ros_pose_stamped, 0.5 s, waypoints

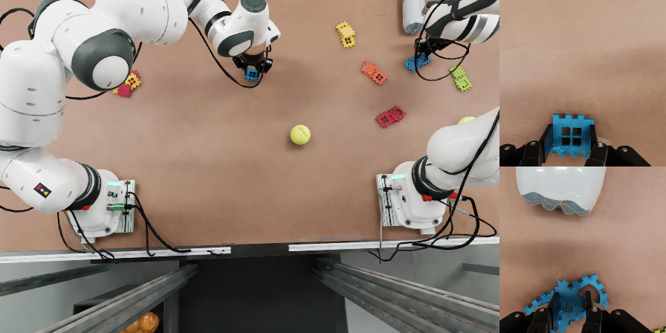R 476 -636 28, 0 0 -100, 10 -99 0, 33. L 424 -2 17, 0 0 -100, -24 -97 0, 44. Camera -168 23 1052, 22 -1 -97, -3 -100 0
right_pose: {position: {x: 0.4761, y: -0.6356, z: 0.0276}, orientation: {x: 0.999, y: 0.051, z: 0.001, w: 0.001}}
right_gripper: {position: 0.0330}
left_pose: {position: {x: 0.4241, y: -0.0022, z: 0.0167}, orientation: {x: 0.993, y: -0.119, z: -0.002, w: 0.000}}
left_gripper: {position: 0.0439}

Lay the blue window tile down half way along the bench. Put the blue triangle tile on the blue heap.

right_pose: {position: {x: 0.4742, y: -0.6349, z: 0.0278}, orientation: {x: 0.999, y: 0.051, z: 0.000, w: 0.001}}
right_gripper: {position: 0.0073}
left_pose: {position: {x: 0.4236, y: -0.0039, z: 0.0165}, orientation: {x: 0.993, y: -0.119, z: -0.002, w: 0.003}}
left_gripper: {position: 0.0094}
